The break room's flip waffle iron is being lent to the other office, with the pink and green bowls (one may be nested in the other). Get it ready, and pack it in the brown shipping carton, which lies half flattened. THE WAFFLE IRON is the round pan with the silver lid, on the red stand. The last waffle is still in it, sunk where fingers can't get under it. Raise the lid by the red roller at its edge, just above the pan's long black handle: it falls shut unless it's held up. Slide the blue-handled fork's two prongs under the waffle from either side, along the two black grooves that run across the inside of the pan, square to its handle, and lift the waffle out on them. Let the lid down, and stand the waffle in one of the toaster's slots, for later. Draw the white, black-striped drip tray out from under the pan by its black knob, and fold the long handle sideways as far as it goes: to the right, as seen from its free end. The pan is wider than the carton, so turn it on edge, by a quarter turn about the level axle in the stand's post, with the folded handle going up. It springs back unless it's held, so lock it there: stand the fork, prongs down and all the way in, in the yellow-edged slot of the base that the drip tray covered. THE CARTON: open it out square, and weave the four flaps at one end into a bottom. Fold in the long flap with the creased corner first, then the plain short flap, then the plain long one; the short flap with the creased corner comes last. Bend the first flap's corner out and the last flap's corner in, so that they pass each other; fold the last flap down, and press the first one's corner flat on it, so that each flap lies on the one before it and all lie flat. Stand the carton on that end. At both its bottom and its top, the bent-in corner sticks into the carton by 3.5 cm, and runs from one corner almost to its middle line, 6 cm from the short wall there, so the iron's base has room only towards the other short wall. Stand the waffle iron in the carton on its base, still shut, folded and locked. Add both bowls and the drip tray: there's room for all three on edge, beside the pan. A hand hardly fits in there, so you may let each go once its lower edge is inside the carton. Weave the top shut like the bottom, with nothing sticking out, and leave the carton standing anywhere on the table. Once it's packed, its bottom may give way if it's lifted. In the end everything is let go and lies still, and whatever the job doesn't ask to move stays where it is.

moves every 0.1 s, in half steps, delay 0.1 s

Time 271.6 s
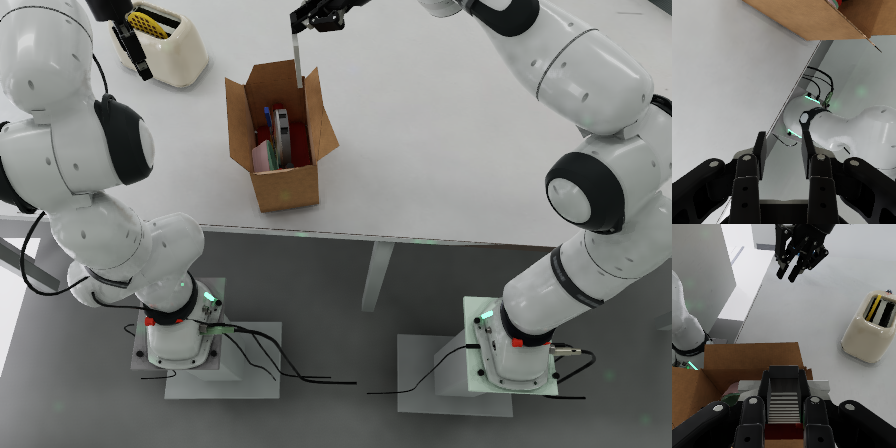C566 R482685435418556488486501599024e600653341 L406712424526586455546449427033e412652341

R496494502
R496496500
R496496500
R496496500
R494514496
R494530492502498500490
R494552490
R493568488
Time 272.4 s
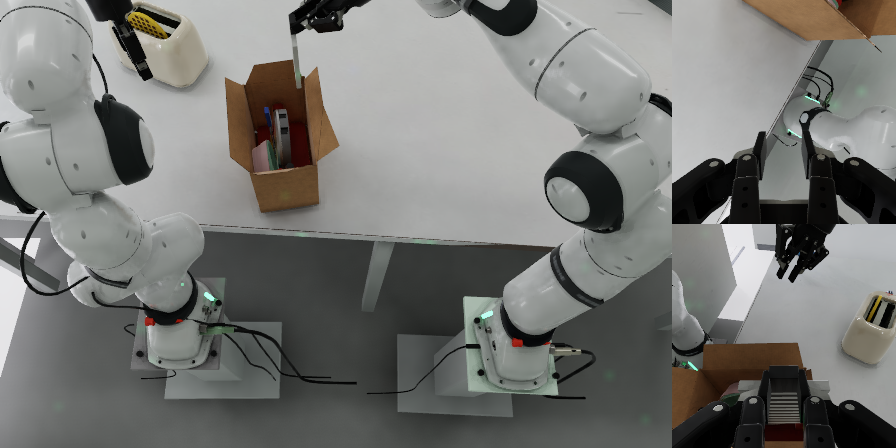C566 R481687435418556487485501599024e599653341 L406712424526586455546449427033e412652341

R497578490
R500584492
R502586494
R504586496
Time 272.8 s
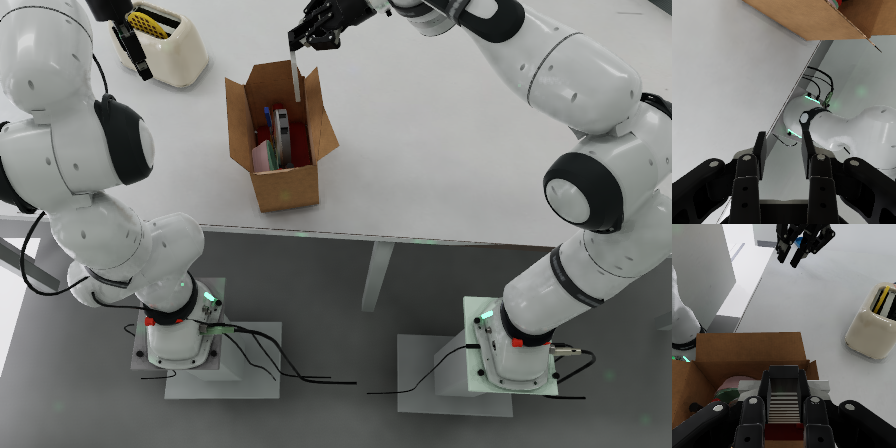C566 R480698434418557487485500599024e599653341 L406712424526586455546449427033e412652341

R502586496
R502586496
R502580496
R500570494
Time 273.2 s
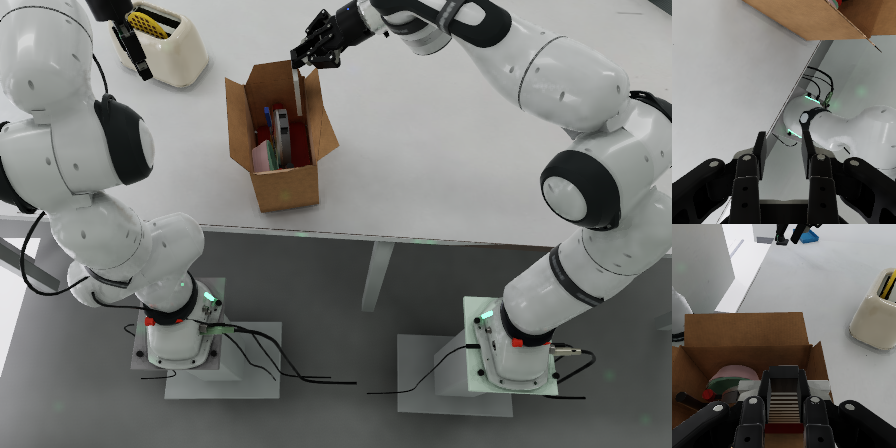C566 R480710434418557487485501599024e598654343 L405712424526586455546449427033e412652341

R500558494
R500536494
R500530496
R500524496
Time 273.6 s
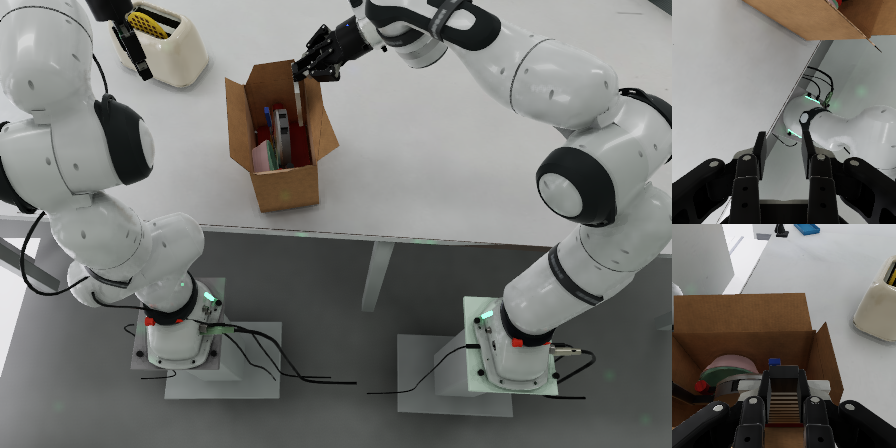C566 R481719434419557487485501599024e597654344 L405712424526586455546449427033e412652341

R500524496
R500524496
R500524496
R498524496
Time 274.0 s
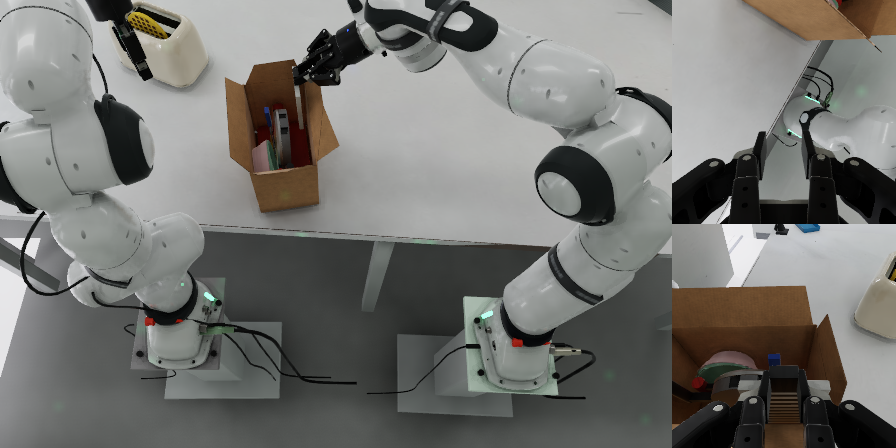C566 R481722434419557488485501599024e597654345 L405712424526586455546449427033e412652341

R498524496
R498520496
R498514494
R498508496
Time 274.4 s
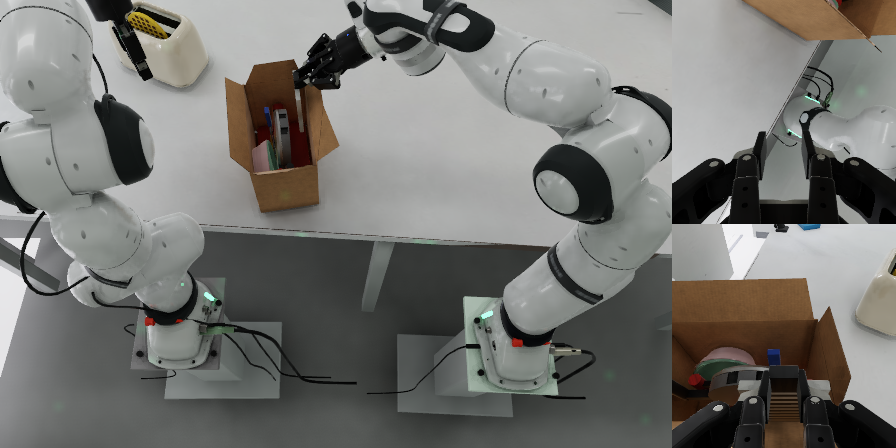C566 R481725434419557488485501599024e596655345 L405712424526586455546449427033e412652341

R498504496
R498502496
R498502496
R498502496
R500502496
R500502496
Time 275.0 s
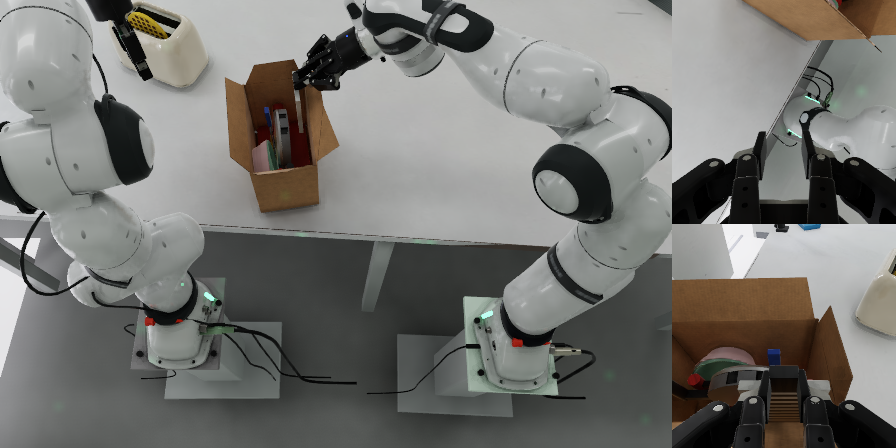C566 R480726434418557487485500599024e596655346 L405712424526586455546449427033e412652341

hold
hold
hold
R500498500500498498518 L500500500500500500466
R498496500500498498518 L500500500500500500466
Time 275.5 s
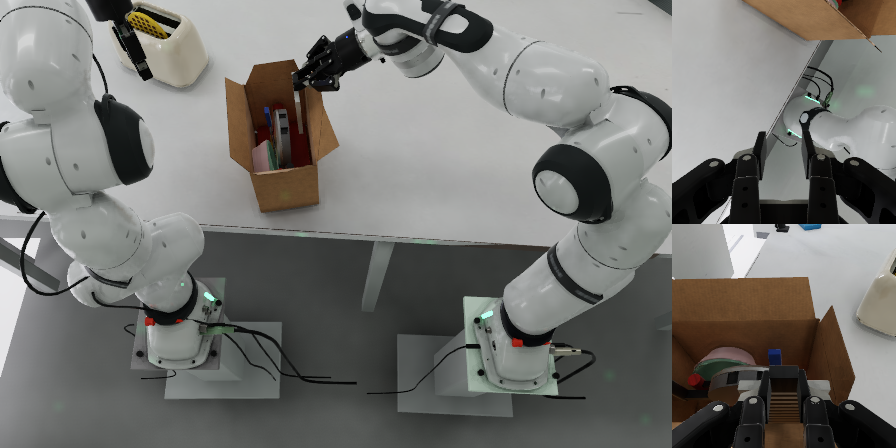C566 R480726433418556487485500599024e596655346 L405712424526586455546449427033e412652341

R498496502500498498518 L500500500500500500468
R498498502500498498510 L500500500500500500485
R518486505
R536474506
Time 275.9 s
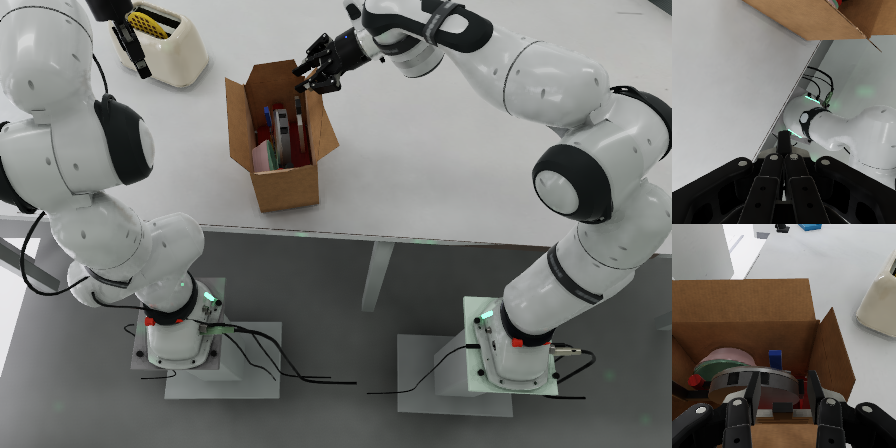C566 R480726433418556487485500599042e596655345 L405712424526586455546449427000e412652341

R551448509
R563424509
R562420503
R578440506498498494500 L525498487
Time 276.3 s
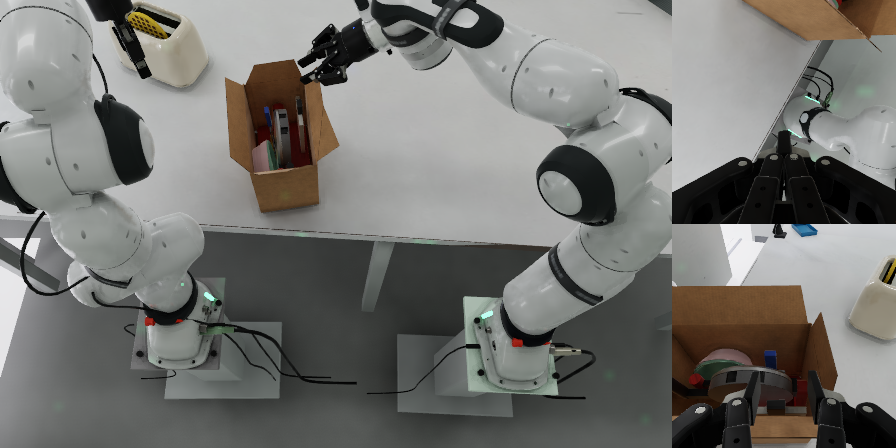C566 R484719436417555488485499599042e598654344 L405712424526586455546449427000e413652341

R590464507498498492500 L551498471
R605484513496498492500 L576496458
R586498506494498490500 L568498463
R590502503496498492500 L576498458
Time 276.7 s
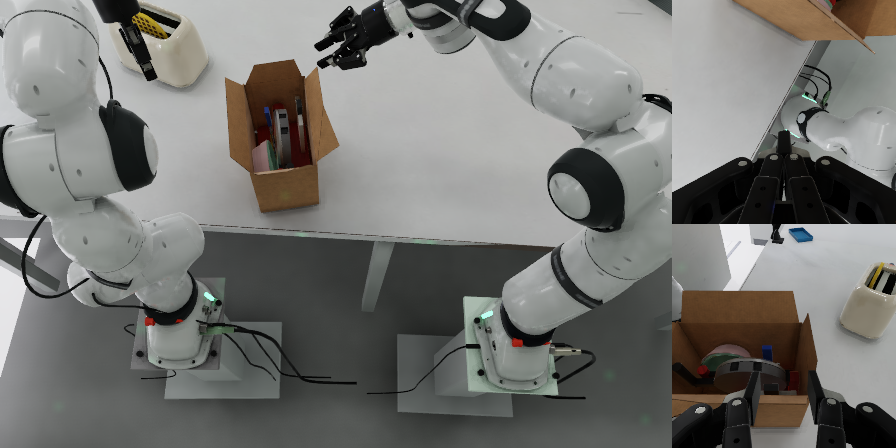C566 R494712439417555489486498599042e601653341 L410711421524586455545449427000e415652338

R594502503498496492500 L582500456500494498500
R606500505498496492500 L592500451500492496500
R590500497498496492500 L574502462500494496500
R594498499498496492500 L576502460500494496500
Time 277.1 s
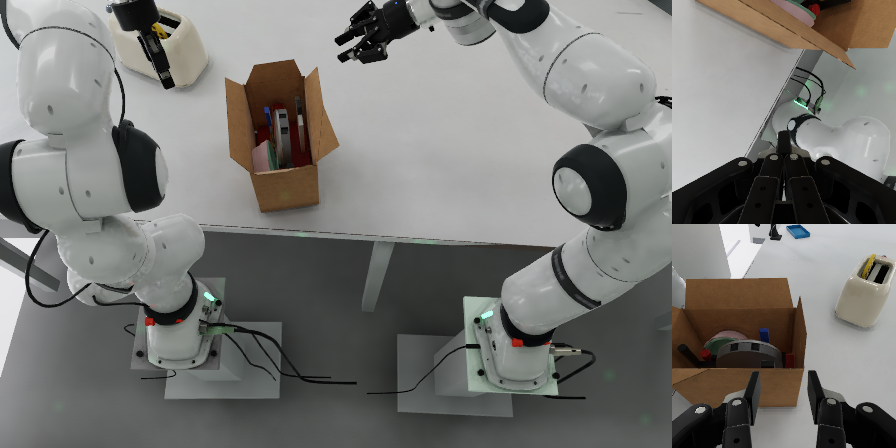C566 R504711443417555489487499599042e603652340 L420710416523586455545449426000e419653332

R596498497498494492500 L580500458500494496500
R606498501498494492500 L592500455500492496500
R588500498498496492500 L572500464500494496500
R590498499498496492500 L574500460500494496500
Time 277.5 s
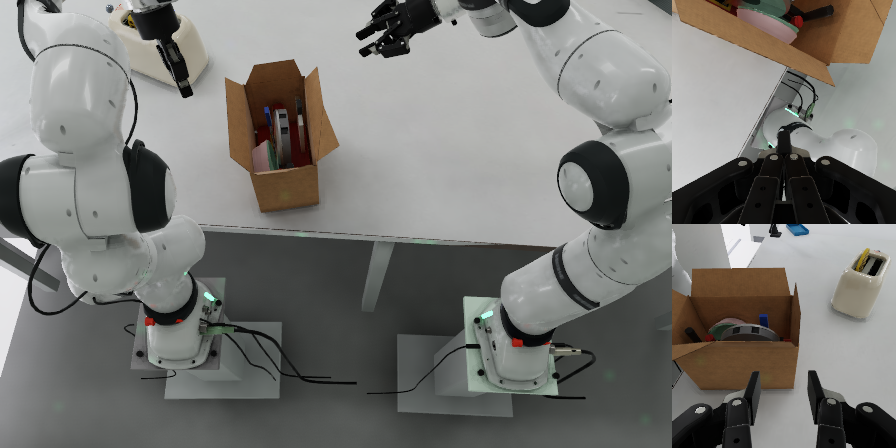C566 R515710446417555489486499599042e606652340 L430710410523586455545449426000e422653326

R594498499498496492500 L580498458502494496500
R604498503498494492500 L592498453500492494500
R586498500498496494500 L572498462500494496500
R590496501498496494500 L574498458500494496500
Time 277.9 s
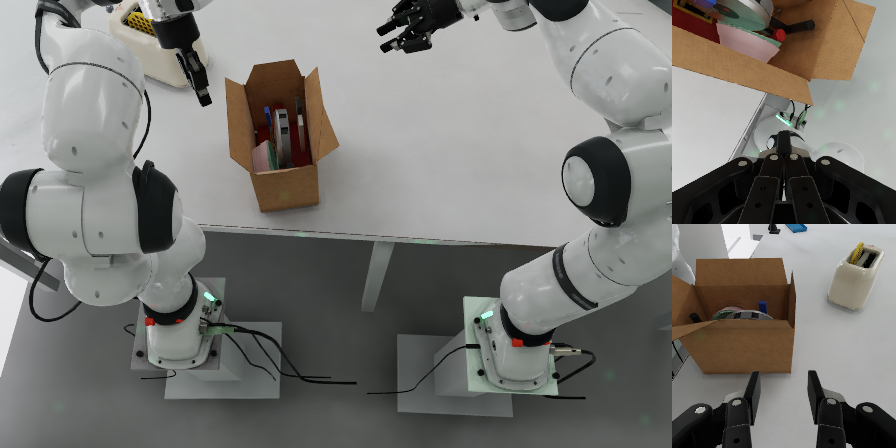C566 R526710449417555489486499599042e608652340 L440710405523586455545450426000e425655320

R592494503498496492500 L578496458500494494500
R604492507498494492500 L590496451500492494500
R584494502498494492500 L570498462500494496500
R560498497498494492500 L572498458500494496500
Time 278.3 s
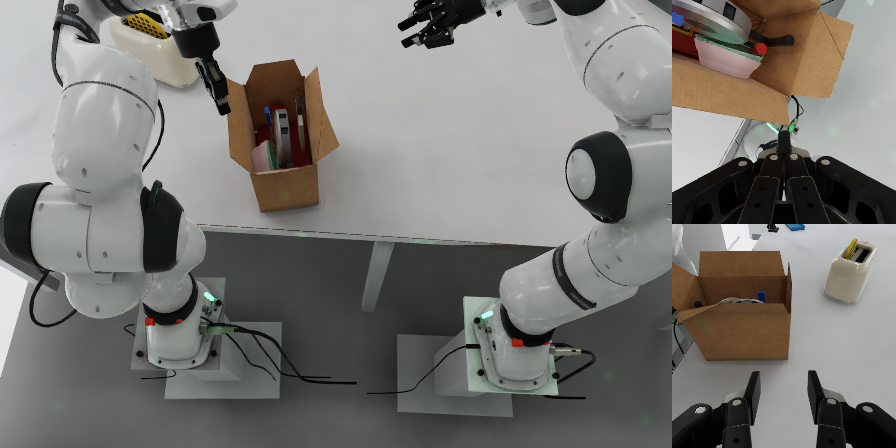C566 R538709451417555490487498599042e609652340 L450709400523586455545450426000e427656315

R534504490496494492500 L578496456500494496500
R519508487496494492500 L592494451500494494500
R517508487496494492500 L597494447500494494500
R517508489496494492500 L599494445500494496500
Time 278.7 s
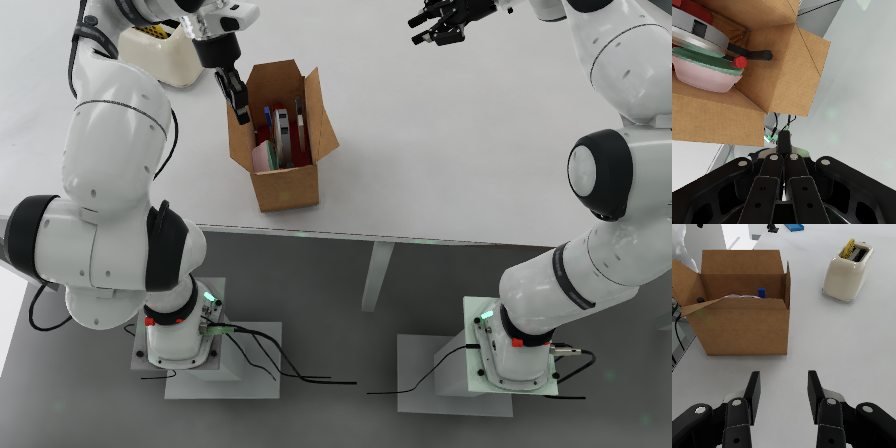C566 R541708452417555490487498599042e610652340 L460709394523586455545450426000e428658310

R517508489496494492500 L597494447500494496500
R517508489496494492500 L595494447500494496500
R517508489496496492500 L596494449500492494500
R517508489496496492500 L596494451502492494500
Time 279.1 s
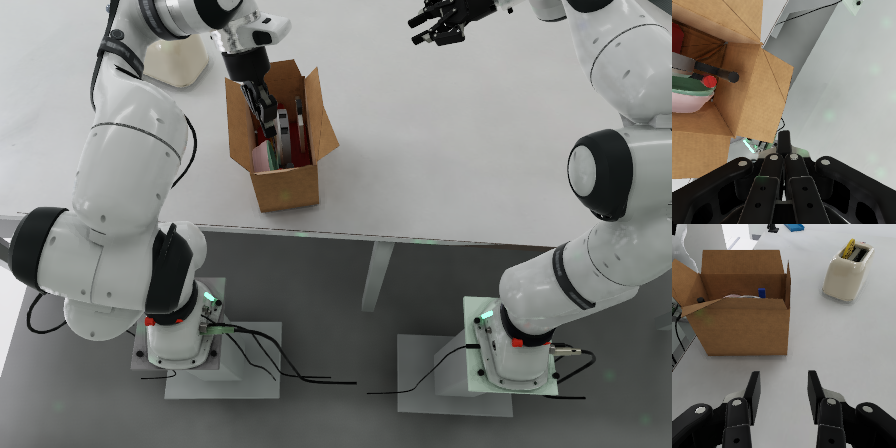C566 R541708452417555490486498599042e610652340 L473708386522586455545450426000e429660305

R516506491496496494500 L594500453502492494500
R516504493496496494500 L586506460502492494500
R516504493496498494500 L576508468502492494500
R516504495496498494500 L563508475502492494500
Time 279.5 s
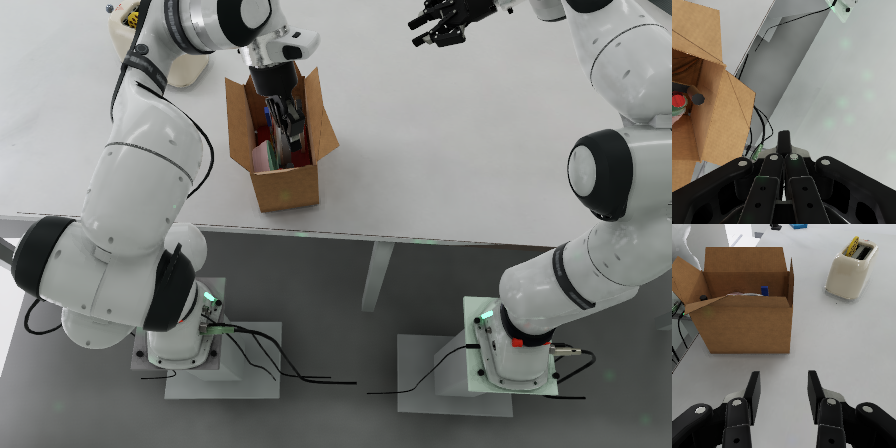C566 R541708451418556489485498599042e610652340 L485708379522586455546450427000e430661301

R516504495496498494500 L545514486502492494500
R516504495496498494500 L532520492502494492500
R516504495496498494500 L526522497502492492500
R516504495496498494500 L522522497500492492500
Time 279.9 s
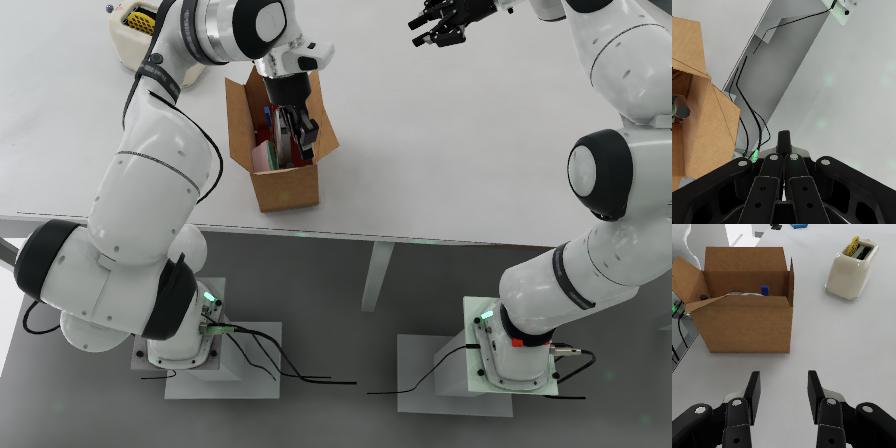C566 R542708451418556489485498599042e610652340 L490711376521587455546450426000e431662300

R512502497 L522520497502494492500
R508500500 L522518497502494492500
L522516497502494492500
L520514497502496492500
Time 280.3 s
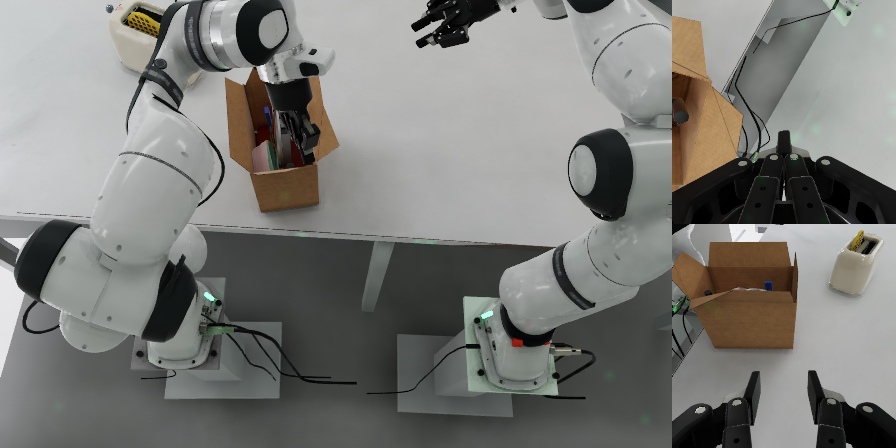C566 R543709450419557487484500599042e610652340 L490714376522586454547450427000e431662300

L520508497504496492500
L520504499504496492500
L520500499504496492500
L518498499504496492500
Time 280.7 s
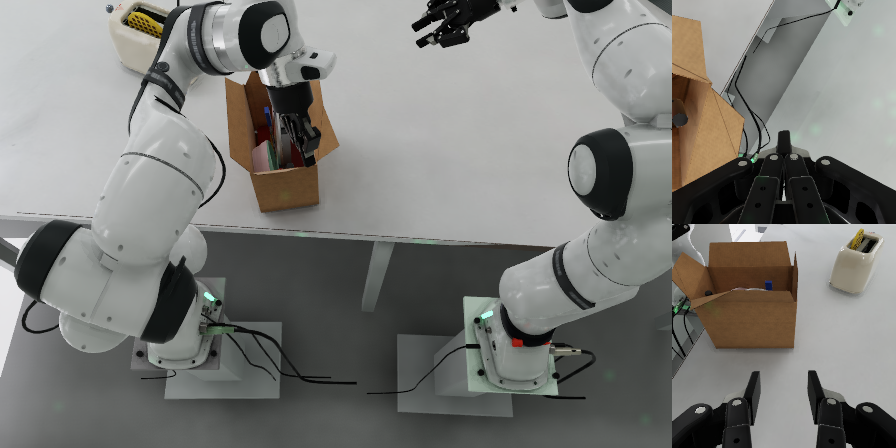C566 R543709450419558487484500599042e610652340 L490716376521586454547450427000e431663299

L518498499504496492500
L518498499504496492500
L518498499504496492500
L518498499504496492500
L514498497502496492500
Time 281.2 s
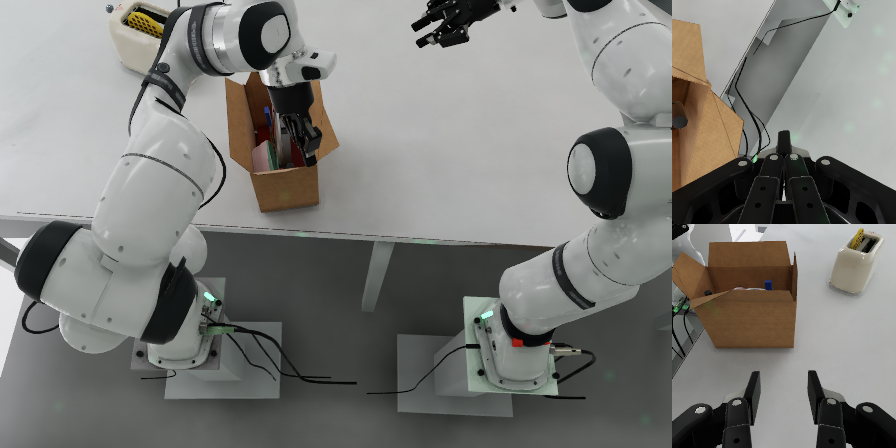C566 R543709451419558487484501599042e610652341 L491716376522586455547450427000e431663299

L508498498502496494500
hold
hold
L500496500
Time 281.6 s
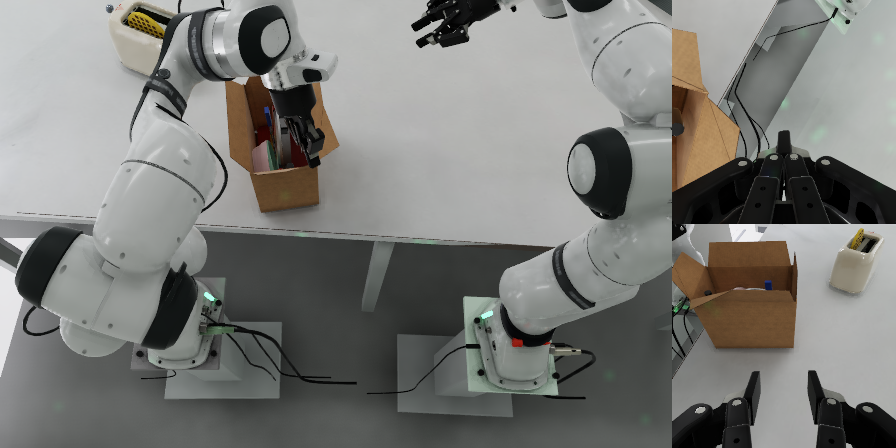C566 R543709451419558487484501599042e610652341 L493717376525587456547450427000e431663298

L500494500
L500496500
hold
hold
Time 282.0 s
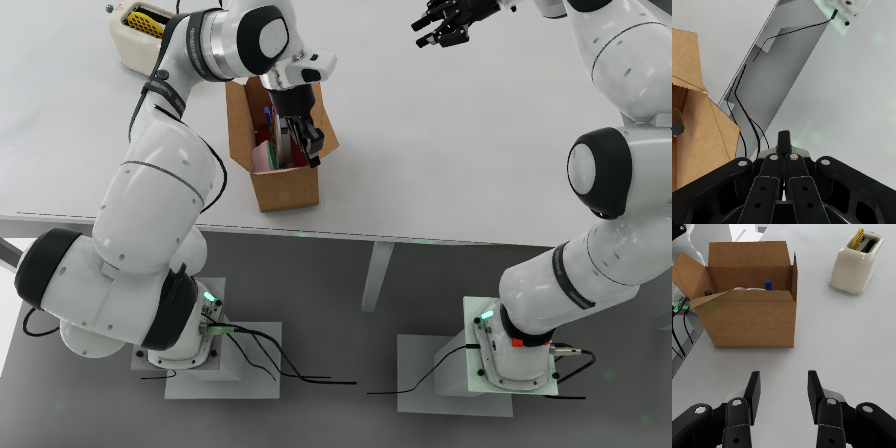C566 R543709451419558487484501599042e610652341 L493716376525586457547450427000e431664297

hold
L500514502
L498532502
L498550502
L498558502
L496552506
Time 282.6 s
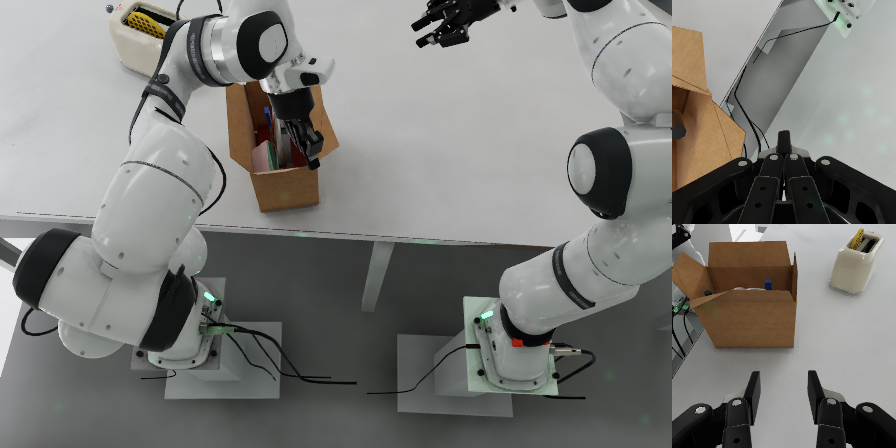C566 R543709451419558487484501599042e610652341 L492720376526586457547449428000e430664297

L495542510
L491528516
L491518522
L489508527
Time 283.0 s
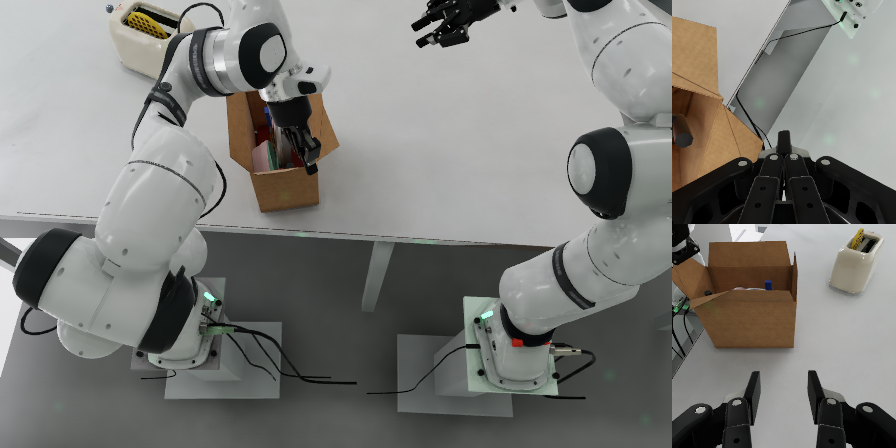C566 R543709451419558487484501599042e610652341 L491726378527586457548449428000e430664297

L488502531
L482502539
L478502543
L474506545
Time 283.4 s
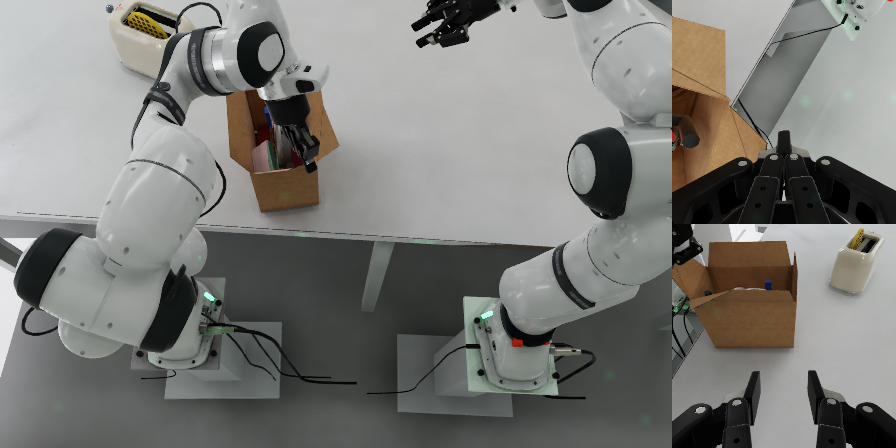C566 R543709451419558487484501599042e610652341 L491726379528586458548450428000e431664297

L470508542496506502500
L470510538496506504500
L468510534496506504500
L467514530496506504500
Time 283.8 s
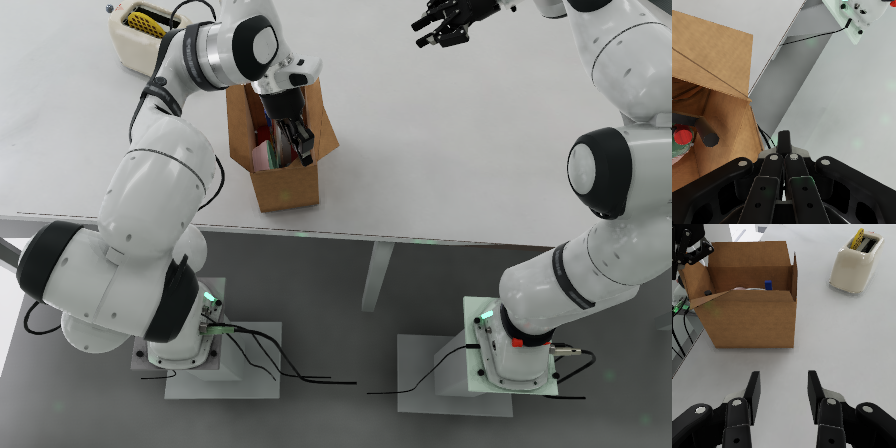C566 R543709451419558487484501599042e610652341 L488727384529586458548449428000e431663300

L465516528496508504500
L471514521496508504500
L475510517498506504500
L481506515498506504500
